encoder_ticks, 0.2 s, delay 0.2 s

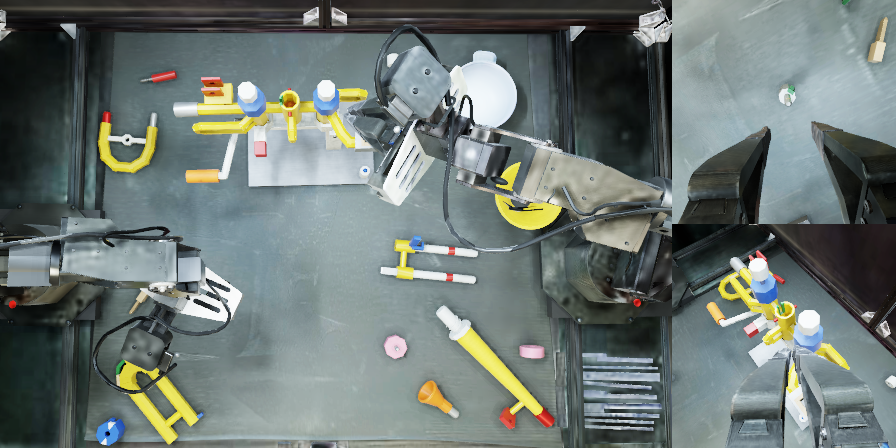R joints -18 -13 18 -22 30 32, 169 -36 309, 41 73 -54, 84 -53 -7, 0. L joints 0 -5 32 -14 68 117, -44 186 110, -22 9 -97, 39 92 -1, 32. Camera 1 -5 857, 8 -2 -100, 0 -100 2
1847,1895,2258,1799,2387,2410,0,2046,1990,2414,1893,2823,3382,32

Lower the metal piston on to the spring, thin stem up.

1847,1895,2258,1799,2387,2410,0,2046,2003,2417,1882,2818,3386,33
